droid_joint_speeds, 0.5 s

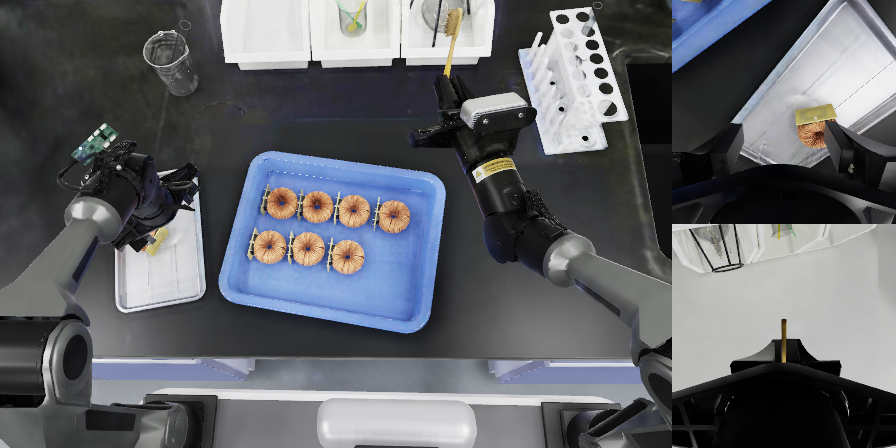R joints 31 96 -46 18 -46 2, 433 -98 251, 95 30 -2, -29 93 22, 4. L joints 0 94 -56 11 49 -57, 314 332 88, 17 15 -98, -77 64 -4, 73. Camera 2 4 856, 36 7 -93, 2 -100 -7

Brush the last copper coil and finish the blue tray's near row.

[0.23, 0.12, 0.04, 0.06, -0.09, 0.17, 1.00, 0.11, 0.06, -0.08, 0.03, 0.06, -0.22, 0.14]
